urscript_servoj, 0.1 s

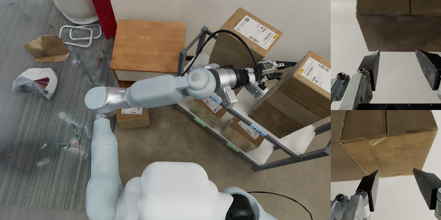R joints -105 36 137 109 21 16 -70, 304 -540 871, 98 16 -6, 7 -6 100, 47. L joints -32 -83 37 -92 -4 14 28, 435 -362 871, 25 -96 -8, -10 6 -99, 47. Camera 46 26 1519, 34 0 -94, 3 -100 1
servoj([-1.8393, 0.6324, 2.3839, 1.8985, 0.3716, 0.2762, -1.2229]) # right
rq_move(137) # right
servoj([-0.5641, -1.4464, 0.6450, -1.6129, -0.0770, 0.2357, 0.4970]) # left
rq_move(138) # left

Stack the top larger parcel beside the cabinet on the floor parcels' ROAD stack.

servoj([-1.8539, 0.7499, 2.4020, 1.9687, 0.4607, 0.3322, -1.2559]) # right
rq_move(136) # right
servoj([-0.4555, -1.3359, 0.6451, -1.7377, -0.0830, 0.1920, 0.4443]) # left
rq_move(139) # left
